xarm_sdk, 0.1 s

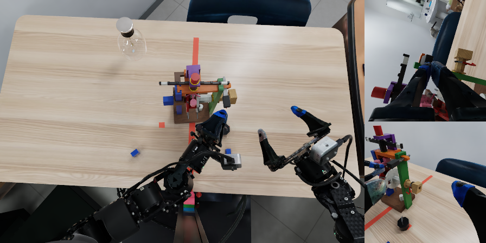R 277 -198 230, 81 59 0, 59 -81 -1, 92. L 291 -75 212, 86 -51 -2, -17 -25 -95, 0. Camera 143 19 762, 22 1 -98, 6 -100 0
right.set_servo_cartesian([276.5, -198.4, 230.1, -99.8, -89.3, -44.0])
right.set_gripper_position(844)
left.set_servo_cartesian([290.7, -75.1, 211.6, -91.2, -17.8, -120.1])
left.set_gripper_position(0)

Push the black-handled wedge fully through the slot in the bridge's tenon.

right.set_servo_cartesian([276.5, -198.4, 230.1, -101.4, -89.3, -42.4])
right.set_gripper_position(847)
left.set_servo_cartesian([298.4, -75.0, 214.6, -91.0, -18.1, -120.3])
